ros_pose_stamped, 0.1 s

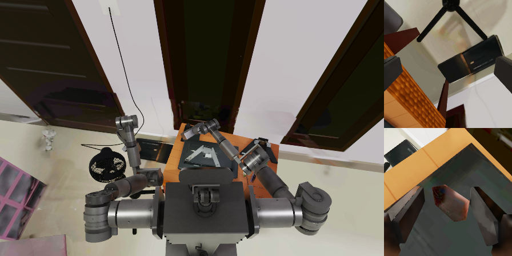R 650 82 20, 48 34 -81, 57 -82 0, 41. L 458 411 117, -1 -1 -100, 68 73 -2, 80. Camera -198 27 1380, 54 2 -84, 0 -100 -2
right_pose: {position: {x: 0.6501, y: 0.0818, z: 0.0200}, orientation: {x: -0.908, y: -0.286, z: -0.291, w: 0.093}}
right_gripper: {position: 0.0406}
left_pose: {position: {x: 0.4578, y: 0.4109, z: 0.1173}, orientation: {x: -0.367, y: -0.930, z: 0.008, w: 0.001}}
left_gripper: {position: 0.0800}

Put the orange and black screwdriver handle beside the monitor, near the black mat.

right_pose: {position: {x: 0.6480, y: 0.0800, z: 0.0236}, orientation: {x: -0.908, y: -0.286, z: -0.292, w: 0.090}}
right_gripper: {position: 0.0401}
left_pose: {position: {x: 0.4578, y: 0.4111, z: 0.1174}, orientation: {x: -0.367, y: -0.930, z: 0.008, w: 0.001}}
